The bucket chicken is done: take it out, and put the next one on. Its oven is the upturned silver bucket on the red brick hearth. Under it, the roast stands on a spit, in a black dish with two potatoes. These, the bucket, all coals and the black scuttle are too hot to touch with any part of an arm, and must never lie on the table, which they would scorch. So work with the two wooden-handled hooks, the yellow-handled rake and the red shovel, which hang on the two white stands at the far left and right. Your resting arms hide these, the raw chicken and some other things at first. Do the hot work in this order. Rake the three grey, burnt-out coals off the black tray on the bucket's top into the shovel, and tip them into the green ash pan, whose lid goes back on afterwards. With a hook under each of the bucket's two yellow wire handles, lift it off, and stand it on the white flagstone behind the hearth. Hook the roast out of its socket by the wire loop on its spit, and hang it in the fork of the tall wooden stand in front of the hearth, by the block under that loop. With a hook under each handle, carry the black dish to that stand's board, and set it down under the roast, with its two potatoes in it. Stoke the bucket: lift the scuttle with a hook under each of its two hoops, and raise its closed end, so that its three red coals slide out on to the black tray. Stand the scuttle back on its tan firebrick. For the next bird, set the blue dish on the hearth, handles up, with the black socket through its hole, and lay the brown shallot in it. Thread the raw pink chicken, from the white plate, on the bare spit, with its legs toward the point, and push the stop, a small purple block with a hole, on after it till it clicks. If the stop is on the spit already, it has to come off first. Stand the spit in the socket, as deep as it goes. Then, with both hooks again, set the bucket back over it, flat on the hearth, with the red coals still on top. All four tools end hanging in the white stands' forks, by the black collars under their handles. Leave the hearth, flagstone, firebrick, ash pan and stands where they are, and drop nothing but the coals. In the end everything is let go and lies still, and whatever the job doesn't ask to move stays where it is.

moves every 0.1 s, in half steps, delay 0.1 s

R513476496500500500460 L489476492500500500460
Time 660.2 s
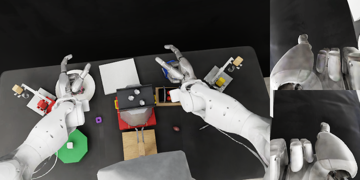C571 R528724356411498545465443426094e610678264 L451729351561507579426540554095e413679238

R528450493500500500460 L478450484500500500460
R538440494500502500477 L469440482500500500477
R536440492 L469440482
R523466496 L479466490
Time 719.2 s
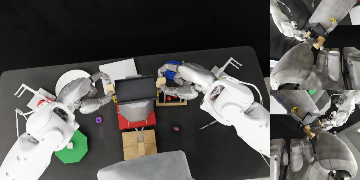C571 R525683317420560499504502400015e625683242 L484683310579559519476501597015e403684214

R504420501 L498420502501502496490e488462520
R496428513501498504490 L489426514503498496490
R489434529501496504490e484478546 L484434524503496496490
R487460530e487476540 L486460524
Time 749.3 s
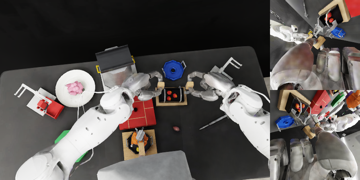C571 R557733331427567509493505400015e626689232 L529733330579561504495501600015e436695245

R488504500 L513502498
R484502501 L516502499
R484502499 L516500499
R486498500 L514498500
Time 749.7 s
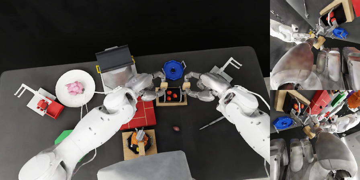C571 R554733331427567509492505400015e625690232 L532733330579561504495501600015e438695245

R486496500 L512498500
R488496500 L513496498
R492500501 L508498499
R498492500 L504490501
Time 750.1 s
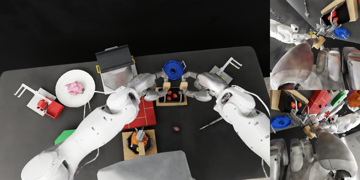C571 R552733331427567509492505400015e625691233 L534733330579561504494501600015e439695246

R500484500 L500484500
R500474500 L500474500
R500470500 L498468500
R500482500 L500480500
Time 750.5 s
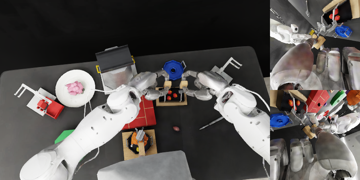C571 R551729331427567509492505400015e625690233 L534728330579561504494501600015e438694247

R500494500 L500496500
hold
hold
hold
R502472502500502502490 L500470500498502502490
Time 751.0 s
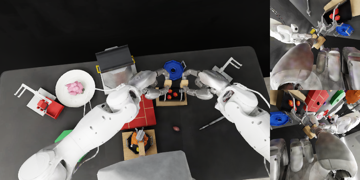C571 R551727331427568509493505400015e626689233 L534727330579561504494501600015e437693247

R502444502 L502442502
R497434508 L494428511
R489434514 L485432514500498498490
R478434522500496502490 L472432519500494498490
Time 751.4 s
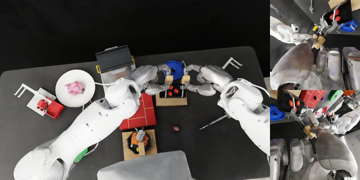C571 R551716332426567509492504400015e627687234 L534715331579561503495502600015e436690249

R469434527499492504490 L463436524500490498490
R464434530501492506490 L461436526502490498490
R464436530501492504490 L461436524500490498490
R464436530501492504490 L461436526500490498490
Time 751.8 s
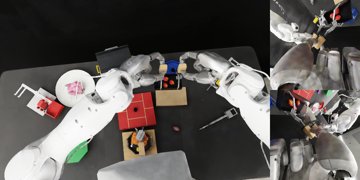C571 R545703338424565505496504400015e623687242 L526702336580560508489502599015e432685249

R464434530501492504490 L461438526500490498490
R464434530499492504490 L459436525500490498490
R464432530499492504490 L459436525500490500490
R465446528501492504490 L464450522500490500490
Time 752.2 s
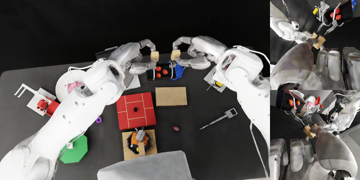C571 R537689344422563500502503400015e617687252 L518688341580559514481502598015e428681250

R467460525501492504490 L466462520502492498490e483470503
R472476519 L473478516500494498490e484472501
R477486516500496500490 L475484514500494500490
R479496515500496500490 L478494512
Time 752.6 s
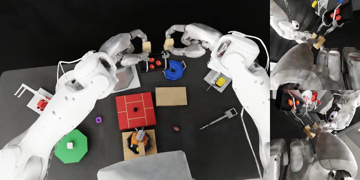C571 R531682349421561497507504400015e610685259 L512681345579558518476502597015e425676250

R477496514502496502490 L478498512500496500490
R479498515500496500490 L478500512502494498490
R479498515500496500490 L478500512
R477498514500496500490 L478500512500496500490e490484498
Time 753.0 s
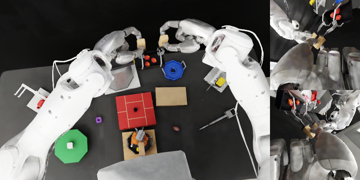C571 R527682352421561495509503401015e606685263 L507681347579558521473502596015e424675250

R477500514500496500490 L478500512500494500490e488482500
R478500512500496502490 L478498512
R478500512500496502490 L478500510500496500490
R477500514500494500490 L480500511
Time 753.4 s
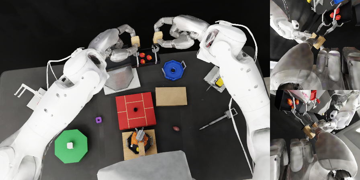C571 R522682355420560492512503401015e601683267 L503681349578558524470502595015e422673249

R477500514 L478500512500496498490
R477500514502496500490 L478498512500494498490
R477500514 L478500512e492486499
R479498515500496502490 L478500512500496500490e492484499
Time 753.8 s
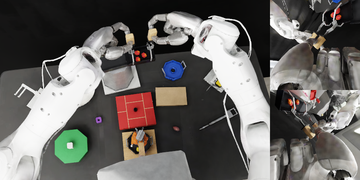C571 R518682358421560490515503401015e596682270 L498681352578557526467503594015e421672249

R477498514500494502490 L478498512502494500490
R477500514 L480500511
R478498512500496500490 L478500512500496500490
R480498513 L480506511500496500490
